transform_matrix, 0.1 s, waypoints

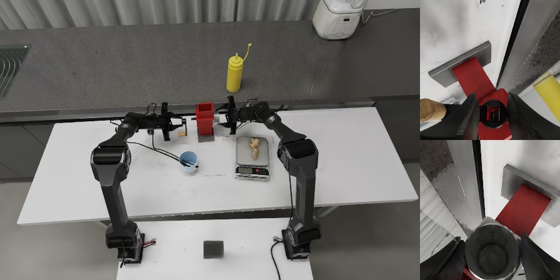R 496 -38 113, 37 73 -58, -81 -6 -59, 50. L 481 134 104, 39 -72 -57, 85 4 53, 25. Camera -162 13 983, 53 -1 -85, -3 -100 -1
right matrix: 0.466 -0.805 0.366 0.496 -0.680 -0.061 0.731 -0.038 -0.567 -0.590 -0.576 0.113; gripper: 0.050
left matrix: 0.365 0.845 0.391 0.481 0.689 0.037 -0.724 0.134 -0.627 0.533 -0.569 0.104; gripper: 0.025

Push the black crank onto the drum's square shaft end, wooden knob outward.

right matrix: 0.469 -0.807 0.360 0.496 -0.679 -0.068 0.731 -0.038 -0.566 -0.587 -0.580 0.113; gripper: 0.008
left matrix: 0.371 0.838 0.399 0.484 0.679 0.048 -0.732 0.131 -0.633 0.543 -0.552 0.111; gripper: 0.000
